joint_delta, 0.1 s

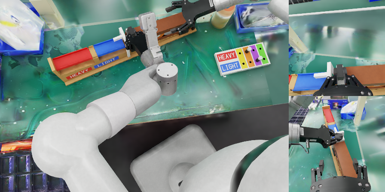R joints 50 61 -57 -80 53 8 55, 509 -183 194, 32 85 -42, 93 -36 0, 70. L joints -87 2 121 -86 -113 -15 68, 562 -55 144, 90 -6 -43, -13 -98 -15, 14. Camera 192 124 948, 19 -12 -97, -53 -85 0

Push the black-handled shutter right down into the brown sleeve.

R500500500500500500500501 L500500500500500499500486
